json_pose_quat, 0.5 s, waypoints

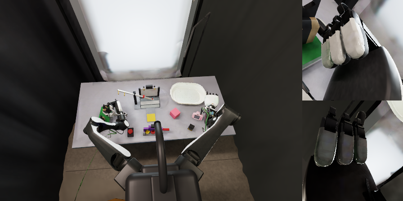R 426 -419 169, 55 18 -81, -81 36 -47, 94, tips 29 130 73, 31 13 84, 25 72 2, 41 69 -11, 56 66 -23. L 450 376 87, 13 85 -52, 99 -17 -2, 39, tips 28 -105 74, 31 -43 82, 11 -76 7, 25 -76 -5, 40 -76 -18. Camera -139 41 1219, 50 -3 -87, -5 -100 1
{"right": {"position": [0.426, -0.419, 0.169], "rotation": [0.290, -0.560, 0.771, -0.095], "gripper": 0.094, "thumb": [0.029, 0.130, 0.073], "index": [0.031, 0.013, 0.084], "middle": [0.025, 0.072, 0.002], "ring": [0.041, 0.069, -0.011], "little": [0.056, 0.066, -0.023]}, "left": {"position": [0.450, 0.376, 0.087], "rotation": [0.323, -0.667, -0.559, -0.371], "gripper": 0.039, "thumb": [0.028, -0.105, 0.074], "index": [0.031, -0.043, 0.082], "middle": [0.011, -0.076, 0.007], "ring": [0.025, -0.076, -0.005], "little": [0.040, -0.076, -0.018]}}

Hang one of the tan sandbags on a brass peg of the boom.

{"right": {"rotation": [0.290, -0.560, 0.770, -0.096]}, "left": {"position": [0.453, 0.381, 0.129], "rotation": [0.321, -0.660, -0.561, -0.382], "gripper": 0.000}}
